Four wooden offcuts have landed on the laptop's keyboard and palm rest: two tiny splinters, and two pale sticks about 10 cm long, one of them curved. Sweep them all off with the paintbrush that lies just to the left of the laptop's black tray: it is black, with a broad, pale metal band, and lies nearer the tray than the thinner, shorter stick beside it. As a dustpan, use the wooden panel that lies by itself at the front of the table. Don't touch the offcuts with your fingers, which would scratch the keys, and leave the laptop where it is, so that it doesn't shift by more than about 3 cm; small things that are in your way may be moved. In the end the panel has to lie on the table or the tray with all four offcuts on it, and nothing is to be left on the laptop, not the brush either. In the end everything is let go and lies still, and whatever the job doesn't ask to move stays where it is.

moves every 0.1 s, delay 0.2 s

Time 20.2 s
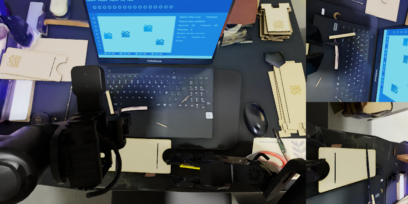C574 R500671249424564504505500600025e594580190 L469642281499590544600498505015e389556244

L495518475515502502506
L495520474516502502505
L493521474516502501500
L493522474516502501500
L493521476516501501500e517523461
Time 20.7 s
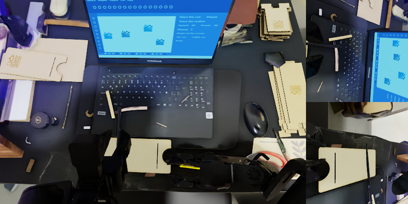C574 R500671249424564504505500600025e594580190 L466648273500570572600499501024e391565231

L496515483508501501500e510514468
L493514485507500501500
L496509491512500500500
L495514487511500501500
L498509493506500501500e510507476
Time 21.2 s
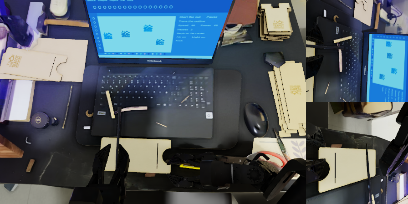C574 R500671249424564504505500600025e594580190 L464654265502550586600499498024e398574218

L498507495504500501500e508504474
L495505494505499500500
L496506493506500500500
L498506495506500500500
L498506495505500501500e514506480
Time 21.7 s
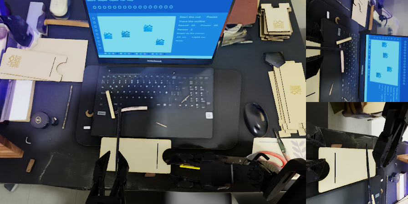C574 R500671249424564504505500600025e594580190 L463658261503539592600499497024e404578208

L498505495505500501500e515505478
L494505494504499500500
L497503497
hold
hold
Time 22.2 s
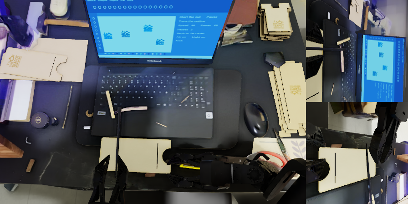C574 R500671249424564504505500600025e594580190 L463660259504531595600499496024e411582202

hold
L500507501500500500496
L500513502
L499513503
L500510503e511504493
L500506502e507501492
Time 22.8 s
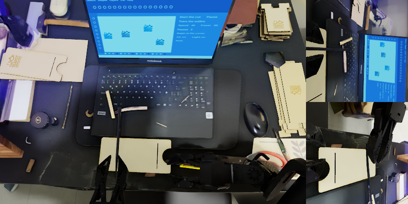C574 R500671249424564504505500600025e594580190 L463664259504531595600499496022e414583201

L497506500
L499506501
L499507501
L499505502
L499505502
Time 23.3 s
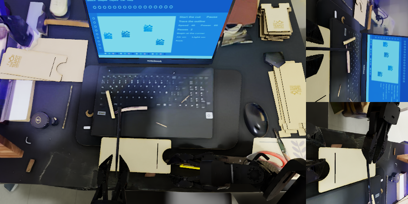C574 R500671249424564504505500600025e594580190 L463667260504531595600499496021e418585199

L499505502
L499503501500499500479
L499501501500499501479
L500500501500500500487
L500500501500500500494
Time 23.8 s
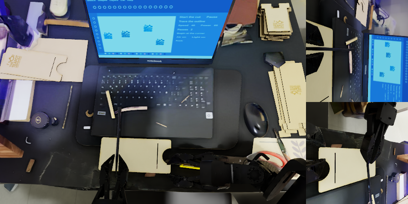C574 R500671249424564504505500600025e594580190 L463669260504531595600500496011e421586199

L499500501500500500494
L499501501500500500494
hold
hold
hold
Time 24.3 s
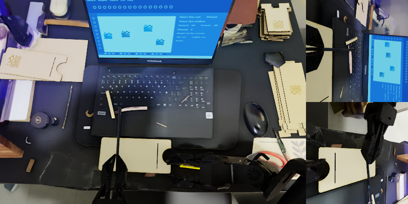C574 R500671249424564504505500600025e594580190 L463669260504530595600499496007e421586199

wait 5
L500492500
L500485501
L501481501
L501480501
L501487500
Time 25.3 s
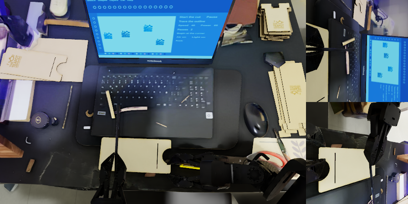C574 R500671249424564504505500600025e594580190 L462666261503531595600500496007e417584200

L501495499e496497494
Le500498494
hold
hold
hold
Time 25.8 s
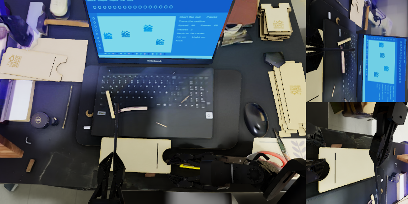C574 R500671249424564504505500600025e594580190 L462662261504531595600500496007e412581199

hold
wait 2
R501501502501499501500 L502491500493499500494
R501503504501498502500 L504482501485499500494
R501503503 L506475502483499498494
L507474502483499498494
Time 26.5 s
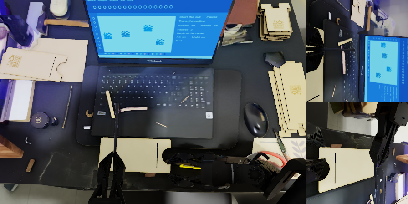C574 R500671249423564504504499600025e594580191 L463660261502538593600501497007e407579200

L506474505483499498494
L506474508484499498494e476478511
L506475510485499499494e481481511
L504475511484498499494
L504475515484499499494
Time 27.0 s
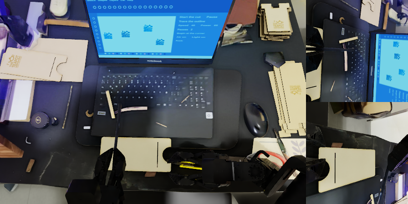C574 R500671250423563504504499600025e594580192 L465650262501566575600499499007e391566207

L505475519485499499494
L505475521486499499494
L505476522486499499494e499499522
L503478525487499500494e503502523
L504479527487498499495
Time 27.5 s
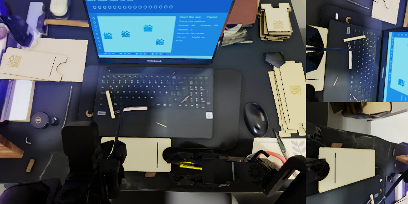C574 R500671250423563503504499600025e594580192 L467640266500587549600499502007e386561218

L504480528486498499495
L502482530486498500495
L502485531487498500495
L502487531487498500495
L502492530487498500495e508479553
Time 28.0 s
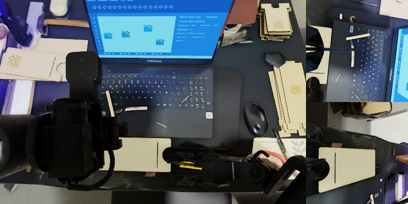C574 R500671250423563503504499600025e594580192 L470632275500598520600499505007e390563233

L502496529488497501495
L503499524491497501495
L503502517493498500495
L502504512493499500495
L501504509494499500495e506489518
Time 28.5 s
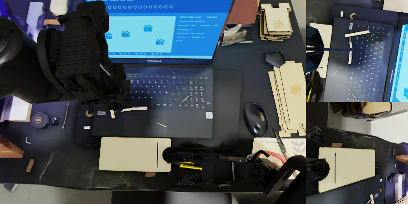C574 R500671250423563503504499600025e594580192 L472630285501600497600499509007e395557253

L500503508496499500495e503486517
L498502509497499501495
L499503508496499501495
L501503506495499500495
L500502505496499500495e503487514
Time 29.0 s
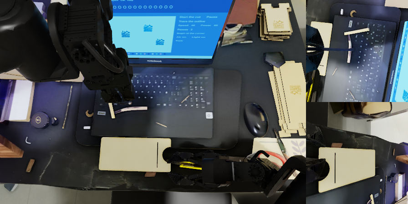C574 R500671250423563503504499600025e594580192 L473631289502599488599499510007e398554260

L499501503e500486511
L496500504
L498501501
hold
hold
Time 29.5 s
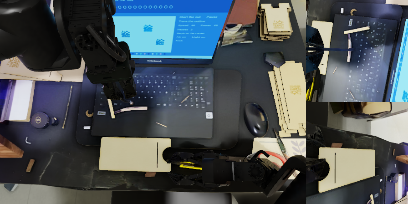C574 R500671250423563503504499600025e594580192 L474632291502599484599499511007e399551263

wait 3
L500502490508500501507
L500504481516501501500
L502507469517503500500
L502509469517503500500
L502511469517503500500e488504479
L502512468516503500500e492508480
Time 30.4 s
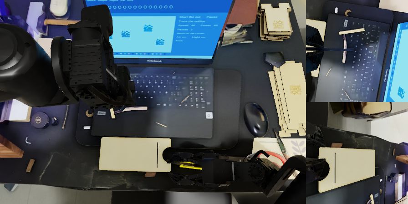C574 R500671250423563503504499600025e594580192 L474634287501600508599499510007e394552256

L500514469516503501500
L500517469515502501500
L499519469515502501500
L500520471515502501500
L499524472514502502500
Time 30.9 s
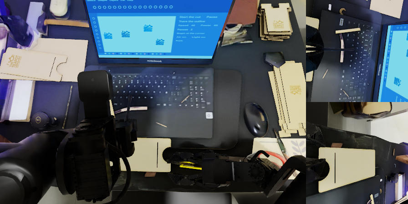C574 R500671250423563503504499600025e594580192 L474639277501590543600496506007e391559244

L498525475515502502500
L498525478516501501500e511524463
L497526479516501501500e513523460
L496528481516501502500
L496527485517501502500
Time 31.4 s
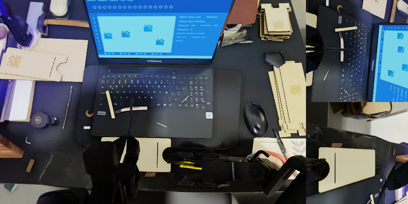C574 R500671250423563503504499600025e594580192 L474649269502571570600496501007e396570230

L497527489517501502500
L496526491515501502500e527519462
L497517494510501502500e518511467
L493516493507499502500
L498513498508500501500
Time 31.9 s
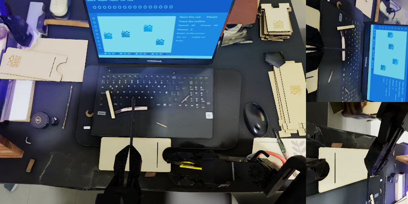C574 R500671250423563503504499600025e594580192 L474660264504547588600497497007e407581215

L498513499507500501500
L498507499505500501500e514505483
L498506499504500501500e512503482
L496508498503499501500
L498508499504500501500
